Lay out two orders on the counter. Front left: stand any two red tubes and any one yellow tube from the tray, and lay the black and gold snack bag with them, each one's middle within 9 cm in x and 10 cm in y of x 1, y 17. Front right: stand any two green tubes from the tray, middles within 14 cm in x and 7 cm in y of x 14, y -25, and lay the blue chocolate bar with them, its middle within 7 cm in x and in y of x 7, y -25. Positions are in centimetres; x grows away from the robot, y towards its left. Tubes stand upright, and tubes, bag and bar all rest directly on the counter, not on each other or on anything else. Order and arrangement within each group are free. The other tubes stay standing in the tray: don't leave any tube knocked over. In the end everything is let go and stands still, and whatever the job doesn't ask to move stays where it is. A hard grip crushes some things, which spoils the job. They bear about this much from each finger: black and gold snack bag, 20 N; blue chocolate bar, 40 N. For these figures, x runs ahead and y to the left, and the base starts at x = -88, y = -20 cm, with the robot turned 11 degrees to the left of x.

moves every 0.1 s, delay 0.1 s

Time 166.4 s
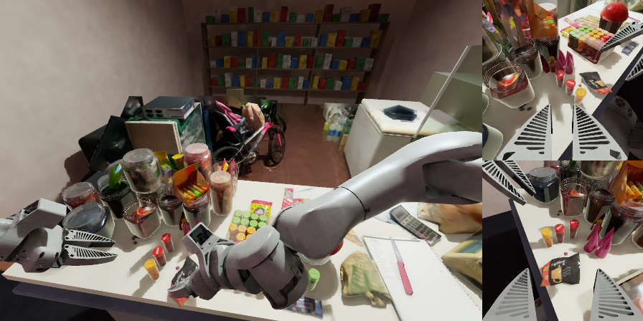C533 R464636320449577537558499581117e589557313 L414627329552576538559500419039e378534215 E500533

hold
hold
hold
hold
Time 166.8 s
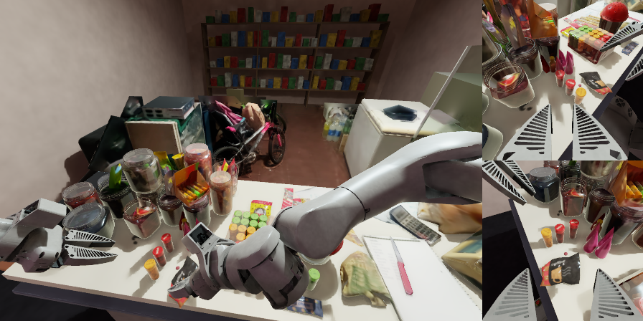C533 R464636320449577537558499581117e589557313 L414627329552576538559500419039e378534215 E500533

hold
hold
hold
hold
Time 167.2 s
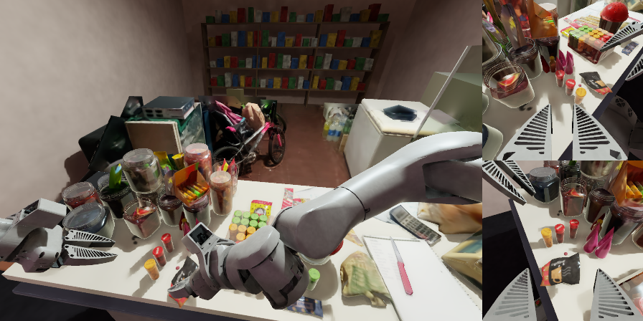C533 R464636320449577537558499581117e589557313 L414627329552576538559500419039e378534215 E500533

done
